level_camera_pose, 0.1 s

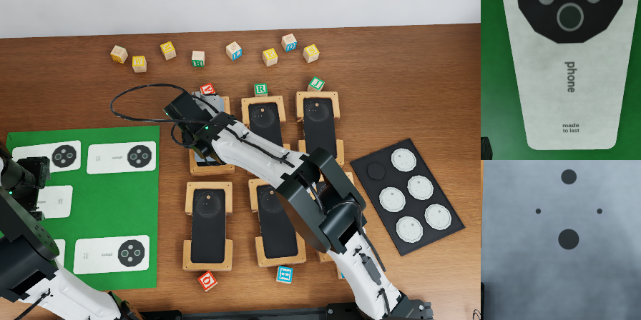R -70 868 420, -5 84 54, 100 1 7, 73. L -436 865 248, 1 100 -1, -4 1 100, 91. Camera 916, 0 93 36, 100 0 0
R482717355495584554600501507073 L391716312501600499496501600091

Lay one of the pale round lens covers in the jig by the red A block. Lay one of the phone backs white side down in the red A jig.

R484719354496585553600500508062 L391716312501600499496501600090
